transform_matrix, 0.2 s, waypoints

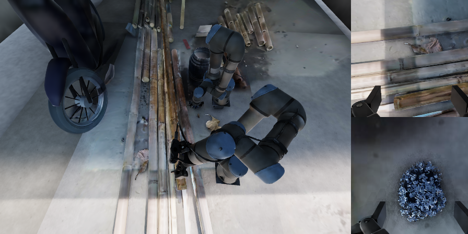R 231 -276 21, -3 -21 -98, -100 -3 3, 87. L 375 388 526, 48 -1 -88, 1 -100 1, 88. Camera 355 541 1191, 4 -50 -86, -100 -9 0
right matrix: 0.034 -0.999 -0.025 0.231 -0.977 -0.028 -0.212 -0.276 0.211 0.032 -0.977 0.021; gripper: 0.087
left matrix: 0.878 0.010 0.479 0.375 0.015 -1.000 -0.005 0.388 0.479 0.012 -0.878 0.526; gripper: 0.088

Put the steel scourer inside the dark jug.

right matrix: 0.017 -1.000 -0.026 0.230 -0.974 -0.010 -0.228 -0.280 0.228 0.029 -0.973 0.020
